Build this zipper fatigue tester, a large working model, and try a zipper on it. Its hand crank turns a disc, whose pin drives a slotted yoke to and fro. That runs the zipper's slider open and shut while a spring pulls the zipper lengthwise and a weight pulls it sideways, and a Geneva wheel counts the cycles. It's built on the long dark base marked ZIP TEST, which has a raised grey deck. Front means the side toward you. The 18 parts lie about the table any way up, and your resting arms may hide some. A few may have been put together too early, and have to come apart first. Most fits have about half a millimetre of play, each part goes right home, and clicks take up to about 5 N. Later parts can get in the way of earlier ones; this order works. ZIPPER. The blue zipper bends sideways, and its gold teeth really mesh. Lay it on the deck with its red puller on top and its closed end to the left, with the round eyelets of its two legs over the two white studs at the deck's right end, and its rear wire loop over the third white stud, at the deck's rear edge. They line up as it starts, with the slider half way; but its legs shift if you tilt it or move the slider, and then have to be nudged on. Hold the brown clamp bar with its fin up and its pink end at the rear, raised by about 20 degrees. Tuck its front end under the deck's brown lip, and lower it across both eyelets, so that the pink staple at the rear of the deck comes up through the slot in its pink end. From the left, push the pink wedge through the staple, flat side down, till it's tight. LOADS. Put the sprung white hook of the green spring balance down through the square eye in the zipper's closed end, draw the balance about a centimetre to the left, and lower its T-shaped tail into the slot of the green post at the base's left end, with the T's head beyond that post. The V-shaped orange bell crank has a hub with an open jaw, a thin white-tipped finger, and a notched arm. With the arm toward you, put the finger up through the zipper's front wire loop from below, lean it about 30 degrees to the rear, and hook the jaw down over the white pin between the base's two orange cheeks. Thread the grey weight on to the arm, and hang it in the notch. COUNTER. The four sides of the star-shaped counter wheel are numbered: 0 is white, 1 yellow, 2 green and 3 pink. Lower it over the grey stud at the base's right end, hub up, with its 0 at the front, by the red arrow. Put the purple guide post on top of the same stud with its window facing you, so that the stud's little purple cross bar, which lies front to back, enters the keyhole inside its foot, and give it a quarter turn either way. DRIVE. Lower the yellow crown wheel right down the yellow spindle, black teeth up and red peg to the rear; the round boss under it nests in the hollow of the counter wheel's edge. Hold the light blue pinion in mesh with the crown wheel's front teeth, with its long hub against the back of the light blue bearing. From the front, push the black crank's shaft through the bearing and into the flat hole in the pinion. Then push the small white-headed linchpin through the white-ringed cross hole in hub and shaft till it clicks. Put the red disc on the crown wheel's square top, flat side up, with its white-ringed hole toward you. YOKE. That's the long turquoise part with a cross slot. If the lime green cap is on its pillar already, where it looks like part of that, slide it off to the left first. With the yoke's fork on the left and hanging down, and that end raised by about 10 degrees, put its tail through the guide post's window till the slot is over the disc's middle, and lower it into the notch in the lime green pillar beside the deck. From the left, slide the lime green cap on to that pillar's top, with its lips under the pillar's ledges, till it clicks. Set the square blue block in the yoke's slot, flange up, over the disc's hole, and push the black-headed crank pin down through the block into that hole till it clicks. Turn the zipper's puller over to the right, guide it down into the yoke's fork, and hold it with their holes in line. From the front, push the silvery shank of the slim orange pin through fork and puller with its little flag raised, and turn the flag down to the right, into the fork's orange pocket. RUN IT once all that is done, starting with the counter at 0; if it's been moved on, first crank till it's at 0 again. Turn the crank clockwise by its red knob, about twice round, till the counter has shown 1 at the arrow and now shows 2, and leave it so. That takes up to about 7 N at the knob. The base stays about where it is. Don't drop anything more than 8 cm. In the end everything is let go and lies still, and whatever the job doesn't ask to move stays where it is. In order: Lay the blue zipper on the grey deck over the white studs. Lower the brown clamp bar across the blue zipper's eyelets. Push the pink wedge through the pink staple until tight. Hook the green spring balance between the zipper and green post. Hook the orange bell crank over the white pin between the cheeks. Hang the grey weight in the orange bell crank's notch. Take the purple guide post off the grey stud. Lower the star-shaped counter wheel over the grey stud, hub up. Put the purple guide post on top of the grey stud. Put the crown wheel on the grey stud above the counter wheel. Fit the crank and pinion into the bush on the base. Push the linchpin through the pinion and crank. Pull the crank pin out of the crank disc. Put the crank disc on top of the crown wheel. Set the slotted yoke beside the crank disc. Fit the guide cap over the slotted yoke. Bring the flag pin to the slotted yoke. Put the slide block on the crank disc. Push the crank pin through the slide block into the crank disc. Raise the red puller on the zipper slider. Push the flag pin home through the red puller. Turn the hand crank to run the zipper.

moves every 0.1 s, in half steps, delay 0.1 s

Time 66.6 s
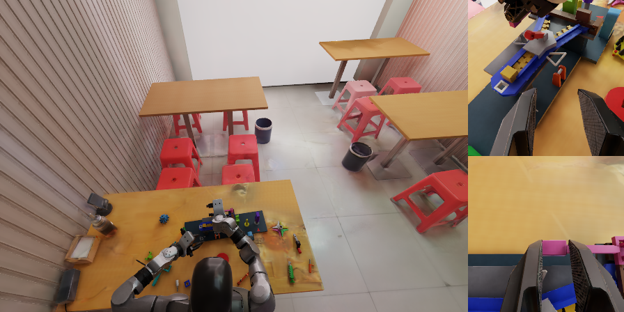C548 R469751375490568573599499515019e507721315 L452742338563549560566506425032e400703272

R508504501
R506504498
R508504499
R508504501
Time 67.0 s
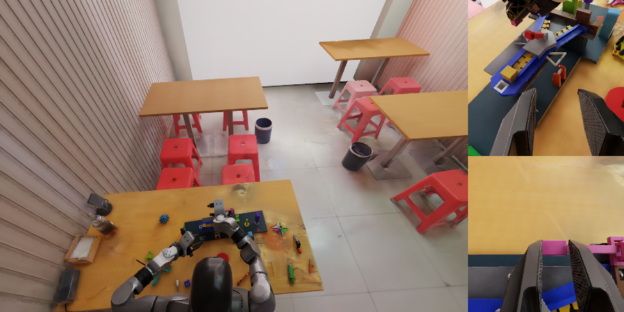C548 R470752376490568573599499515019e508722315 L452742338563549560566506425032e400703272

R510504501
R512504501
R512504501
R512504503
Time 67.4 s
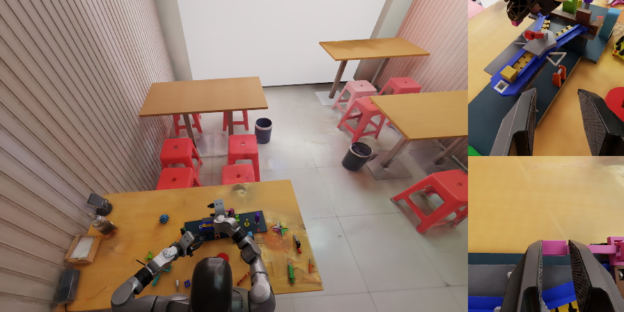C548 R470752375489568573599499516019e509722315 L452742338563549560566506425032e400703272

R512504503
R512504503
R500500500500500500490
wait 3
R500500500
R496500500
R494500500
R494500500
R496502498500502496490
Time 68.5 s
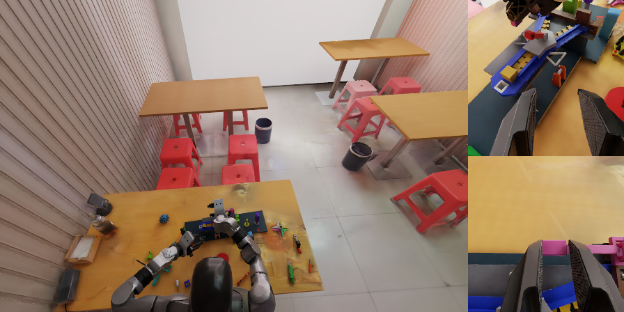C548 R470751375489568573599499516019e508722315 L452742338563549560566506425032e400703272

R498504498501506492490
R500502498500504494490
hold
hold
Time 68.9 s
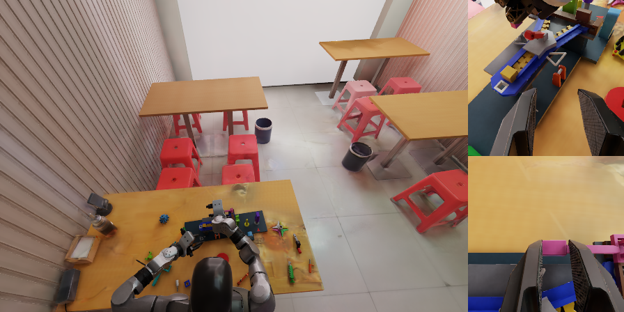C548 R470752375492568573599496514019e507722314 L452742338563549560566506425032e400703272

R504500500
R504500500
R504502500
R504504498
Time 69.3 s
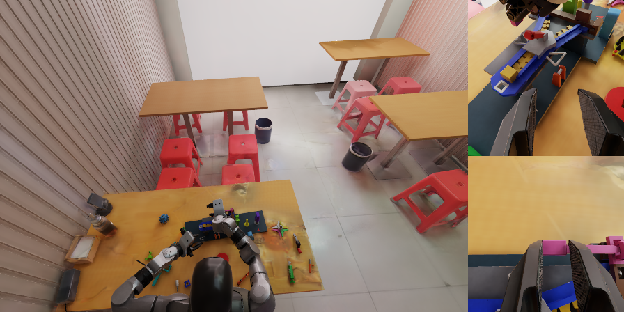C548 R470751375492567574599496514019e507722315 L452742338563549560566506425032e400703272

R506504498
R506502498
R504502498
R504502498
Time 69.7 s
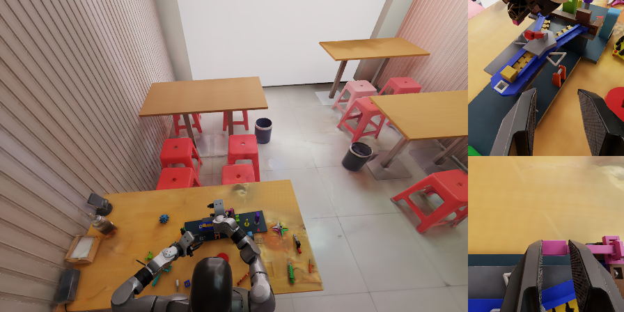C548 R471752376493567574599495514019e508722315 L452742338563549560566506425032e400703272

R506502500
R512502501
R516502501
R518502501
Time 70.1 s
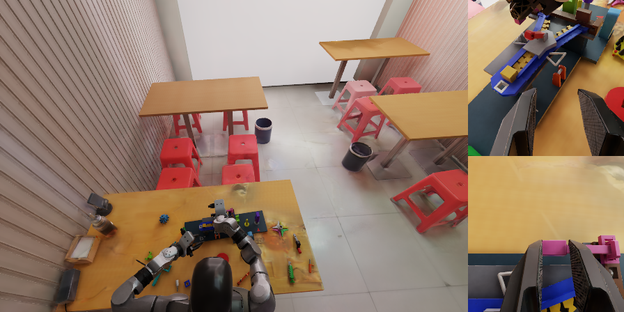C548 R473752376493567574599495514019e509722315 L452742338563549560566506425032e400703272

R520500501
R522500504
R522502504
R522504504498504500490
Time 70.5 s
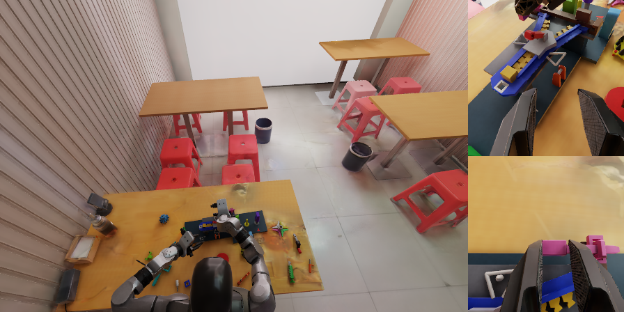C548 R475752376492567574599495515019e511723315 L452742338563549560566506425032e400703272

R528504506500508496490
R533504508500510494490
R539504511501512492490
R545504511501512490490
R549504514501514490490
R551504514503516488490
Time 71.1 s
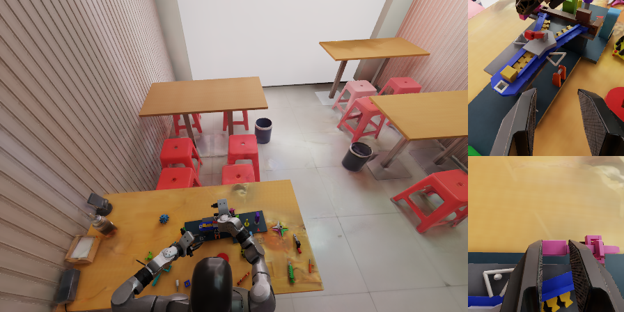C548 R476751376491567573599496516019e512723315 L452742338563549560566506425032e400703272

R555504516503516488490
R559504516503518486490
R563506519503520486490
R565504519503520486490
R563504519503518486490
R561502519503518486490
R561502519503518486490
R561502519503518486490
R561502519503518486490
R561502519503518486490
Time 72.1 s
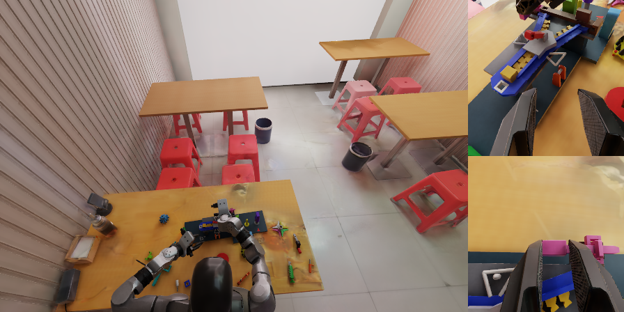C548 R476752376491567573599495516019e512723315 L452742338563549560566506425032e400703272

R561502519505520488490
R561502519505520488490
R557502516505518488490
R555504516503518488490
R551504514503516488490
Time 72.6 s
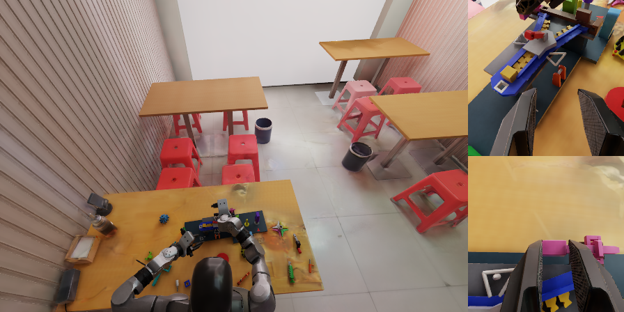C548 R476752376491567573599495516019e512722315 L452742338563549560566506425032e400703272

R547504514503514490490
R543502513503514490490
R541504511501514490490
R537504511501512492490
R533504508501510492490
R529504508501510492490
R527504508500508494490
R524504506500508494490
R520502505500506496490
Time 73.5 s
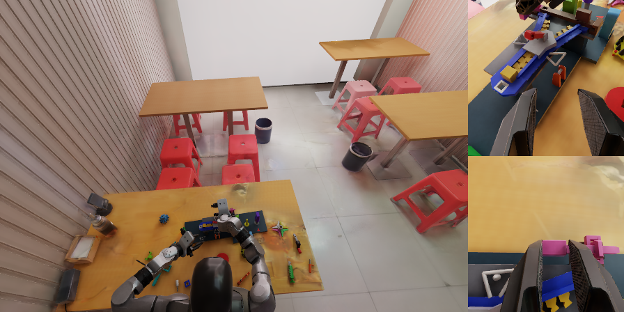C548 R476752376492567573599495516019e512722315 L452742338563549560566506425032e400703272

R516502503500506496490
R512502503
R510502503500504498490
R506502500
R502502500498500500490
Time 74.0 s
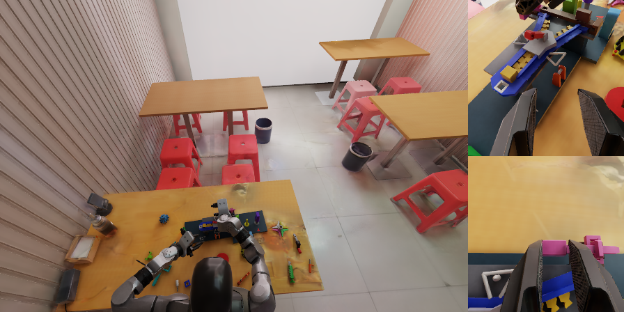C548 R476752376492567574599495515019e512722315 L452742338563549560566506425032e400703272

R498502498
R496502498498498500490
R492502497
R488502495498496502490
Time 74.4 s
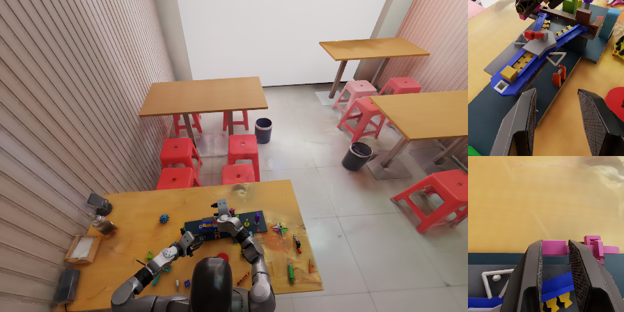C548 R476752376493568573599495515019e512722315 L452742338563549560566506425032e400703272

R486500495
R486500495
R488500495
R488500495
